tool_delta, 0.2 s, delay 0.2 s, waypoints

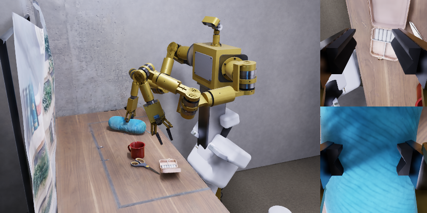R -227 862 1960, -19 98 8, 40 0 92, 41. L 31 702 1404, 34 94 5, -92 34 -18, 45. Camera 907, 0 34 94, 100 0 0

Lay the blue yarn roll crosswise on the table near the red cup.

R505502479500500500460 L500500500500500500501
